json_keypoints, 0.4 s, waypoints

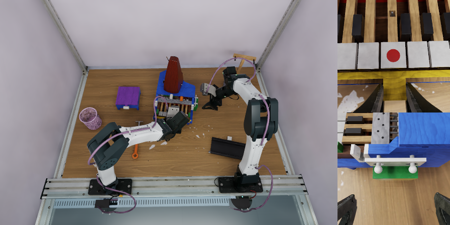R 414 -167 107, 8 66 -75, 99 -13 0, 81. L 306 7 73, 64 -9 -76, -14 -99 0, 21. Camera -146 26 968, 50 0 -87, -1 -100 -1
{"right": {"points": [403.9, -246.7, 196.6, 363.7, -161.0, 107.1, 464.3, -174.0, 107.0]}, "left": {"points": [229.3, 17.9, 164.9, 303.3, -13.8, 73.5, 309.2, 26.9, 73.4]}}

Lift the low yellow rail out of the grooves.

{"right": {"points": [403.9, -246.6, 196.8, 363.6, -160.9, 107.2, 464.5, -174.1, 107.0]}, "left": {"points": [210.2, 42.4, 210.2, 286.4, 25.8, 118.5, 288.2, 45.7, 118.6]}}
